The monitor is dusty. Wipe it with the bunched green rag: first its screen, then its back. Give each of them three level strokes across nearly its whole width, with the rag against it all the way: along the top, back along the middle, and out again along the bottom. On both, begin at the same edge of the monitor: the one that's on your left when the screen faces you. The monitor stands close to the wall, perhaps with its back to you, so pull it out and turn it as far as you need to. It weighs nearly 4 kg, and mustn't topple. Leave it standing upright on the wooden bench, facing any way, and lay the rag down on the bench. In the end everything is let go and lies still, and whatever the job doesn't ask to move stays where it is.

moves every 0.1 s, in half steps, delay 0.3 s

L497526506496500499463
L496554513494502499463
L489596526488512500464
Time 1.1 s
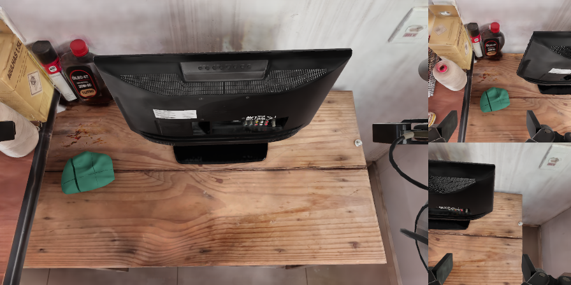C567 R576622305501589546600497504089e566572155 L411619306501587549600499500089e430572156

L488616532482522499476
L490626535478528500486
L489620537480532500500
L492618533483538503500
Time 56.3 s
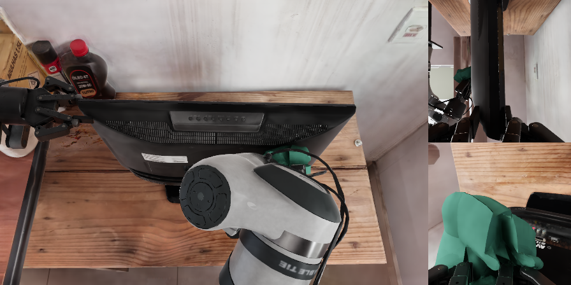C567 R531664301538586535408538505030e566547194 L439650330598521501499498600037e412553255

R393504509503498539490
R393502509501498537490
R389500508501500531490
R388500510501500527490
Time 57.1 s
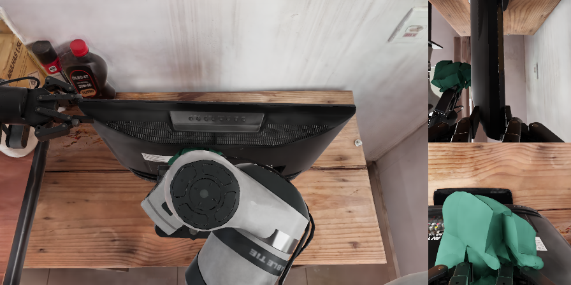C567 R486664302489592537401487503030e564544207 L439650330598521501500497600037e412553255

R398508516503500519490
R409508520503500519490
R419508522501500516490
R423506523501500516490
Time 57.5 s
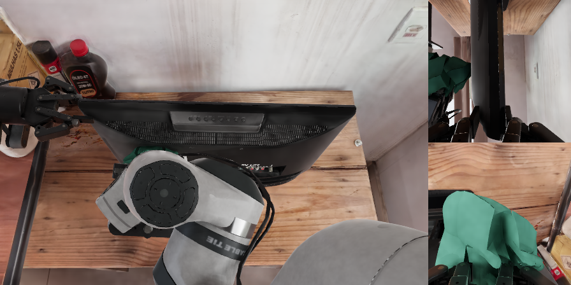C567 R463665303475590536404472502030e555544220 L439650330598521501500497600037e412553255

R425506523499500514490
R429506524499500514490
R460504517501500508490
R488502508
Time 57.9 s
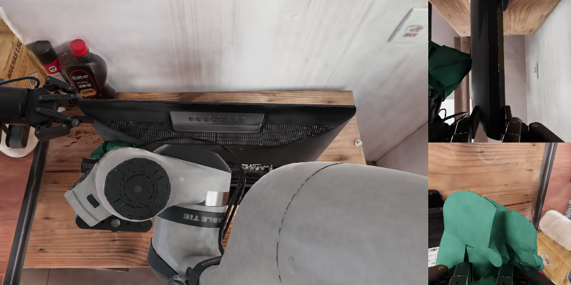C567 R446666306464586537408461502030e547546233 L439650330598521501500497600037e412553255

R506500501
R504500503
hold
hold
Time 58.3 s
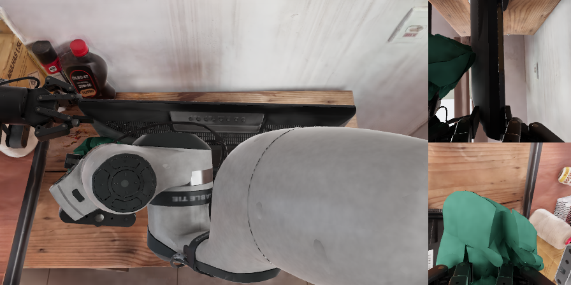C567 R438667309460584537410456502030e544549240 L439650330598521501500497600037e412553255

hold
hold
hold
hold
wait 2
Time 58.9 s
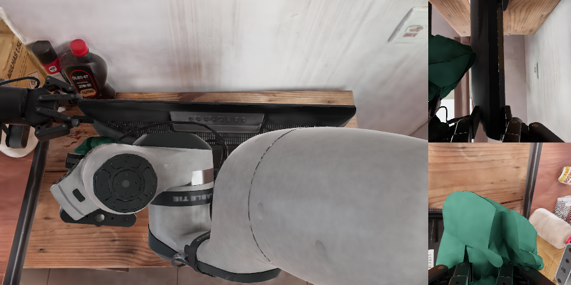C567 R439667309460584537410456502030e543549241 L439650330598521501500497600037e412553255

R497544504498500489490
R493588505496500479490
R482612507495500473490
R481602513496500475490
R538552501498500477490
R589512490500500480490 L501500494
R622486477500500480490 L501500494
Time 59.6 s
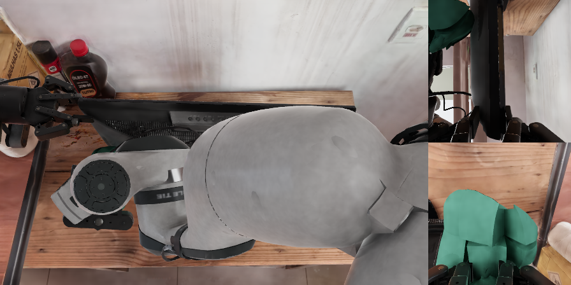C567 R437685308473590534405470503030e537554249 L439650331598521501499497600037e412553255

R618490475498500477490 L501502494
R605498482498500479490 L501502494
R606498485498500479490 L501500496
R610496489500502480490 L501500496
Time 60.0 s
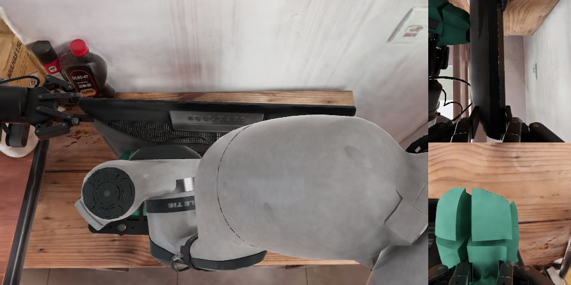C567 R455690305488594533401486503030e540552246 L439650331598521502499497600037e412553255

R609494493500502480490 L501500496
R607496493499500482490 L501500496
R607498493497500481490 L501500496
R605498493498500479490 L501500496
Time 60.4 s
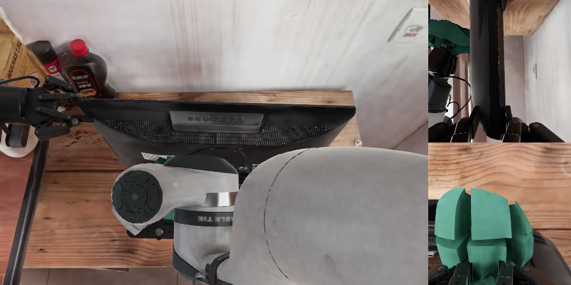C567 R478690303503595532400502504030e547547236 L439650331598521502499497600037e412553255

R603496494500500480490 L501500496
R605496495500500480490 L501500496
R609498493500500480490 L501500496
R607498495500500478490 L501500496
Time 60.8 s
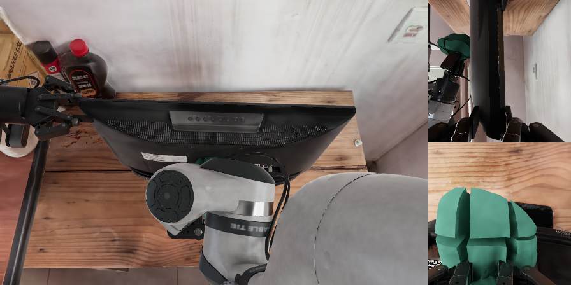C567 R502690302518594531402517505030e552545228 L439650331598521502499497600037e412553255

R604496498500498478490 L501500496
R605496503500498478490 L501500496
R605498505500500480490 L501500496
R606498509500500480490 L501500496
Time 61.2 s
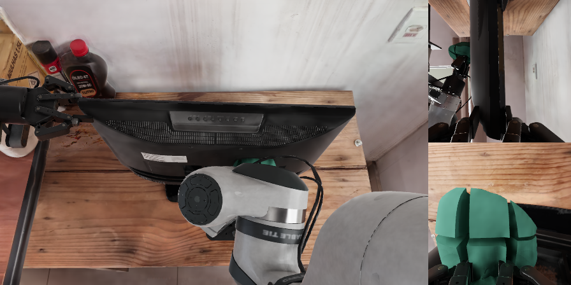C567 R525690301533590530406533505030e556544222 L439650331598521502499497600037e412553255

R605496515500500480490 L501500496
R604496521500500478490 L501500496
R601496524500498478490 L501500496
R554540518501498496490 L501500496
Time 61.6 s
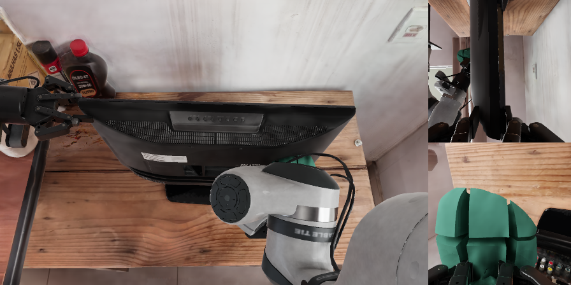C567 R549690302547583529412548505030e558543220 L439650331598521502499497600037e412553255

R508582510504498513490 L501500496
R487594504501498516490 L501500496
R494576509502498513490 L501500496
R492562509502498513490 L501500496
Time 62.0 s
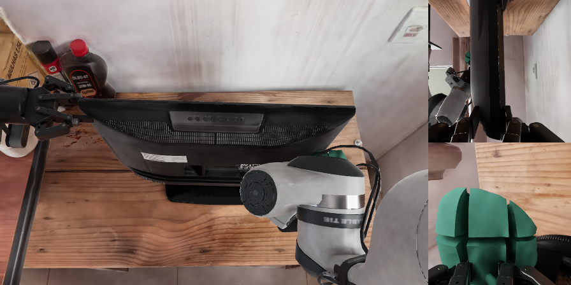C567 R566694305554579529417555505030e559544227 L439650331598521502499497600037e412553255

R491566503503498515490 L501500496
R448540497503498515490 L501500496
R402512488501498516490 L501500496
R375490485503498517490 L501500496
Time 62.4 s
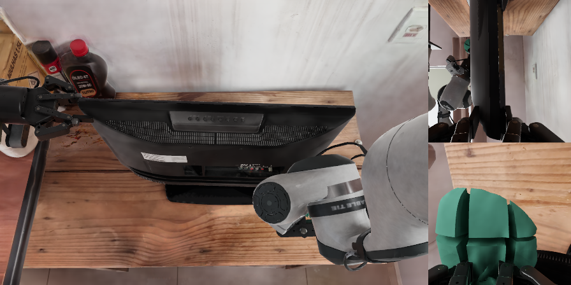C567 R565711305546584530412547505030e559549246 L439650331598521502499497600037e412553255

R380494487503498517490 L501500496
R387500496501498516490 L501500496
R384500499501500516490 L501500496
R382500501501500516490 L501500496
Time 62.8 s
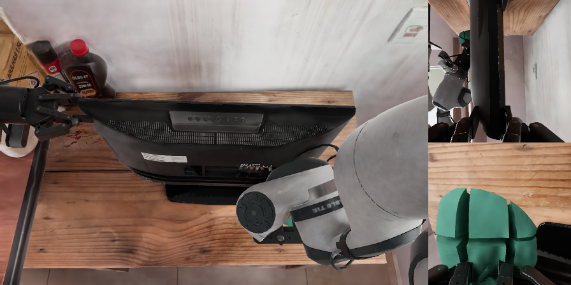C567 R547714302535588531407536505030e555551250 L439650331598521502499497600037e412553255

R383498505501498518490 L501500496
R387500506501498518490 L501500496
R385500508501500516490 L501500496
R383500505502500513490 L501500496
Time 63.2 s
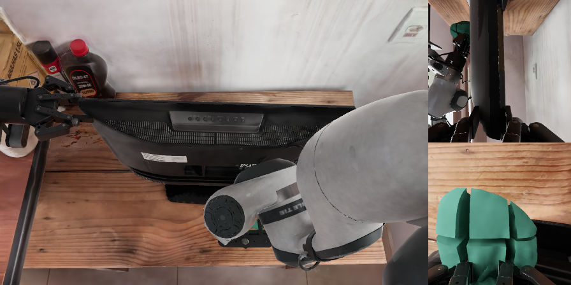C567 R523714301524592532403524505030e550552251 L439650331598521502499497600037e412553255

R381498507500500510490 L501500496
R385498506501500508490 L501500496
R385498506 L501500496
R385498506502498502490 L501500496
